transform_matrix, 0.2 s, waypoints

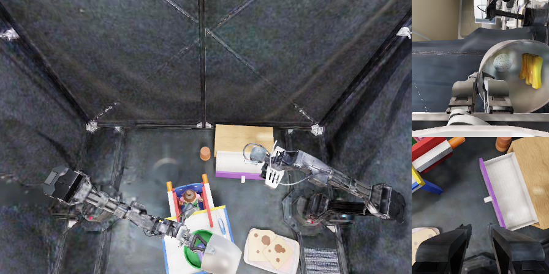R 94 -233 277, 12 34 -93, 93 -36 -1, 19. L -187 -40 327, -35 -93 13, -6 -12 -99, 5. Camera -231 -23 1260, 43 1 -90, 2 -100 0
right matrix: 0.341 0.932 0.121 0.094 0.869 -0.362 0.339 -0.233 0.359 -0.011 -0.933 0.277; gripper: 0.019
left matrix: -0.937 -0.056 -0.346 -0.187 0.350 -0.118 -0.929 -0.040 0.011 -0.991 0.130 0.327; gripper: 0.005

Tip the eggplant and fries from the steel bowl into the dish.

right matrix: 0.337 0.934 0.120 0.094 0.870 -0.357 0.339 -0.233 0.359 -0.010 -0.933 0.277
left matrix: -0.936 -0.110 -0.333 -0.182 0.351 -0.244 -0.904 -0.025 0.018 -0.963 0.267 0.322; gripper: 0.000
